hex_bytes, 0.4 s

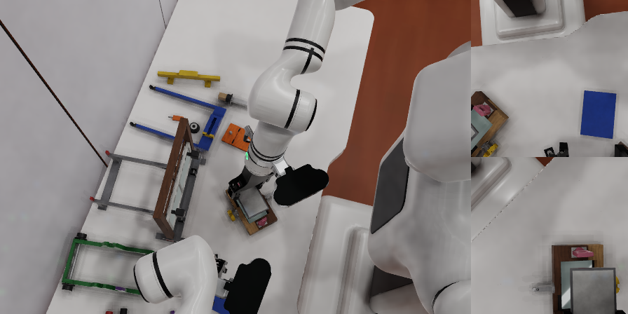R 23 880 283, -14 99 -4, -87 -15 -47, 47. L -38 869 92, 12 99 6, -37 10 -92, 56. Camera 949, 0 93 37, 100 0 0

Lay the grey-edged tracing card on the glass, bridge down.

7F97E48B683A7BC7FEF227E286485374A76887C19D
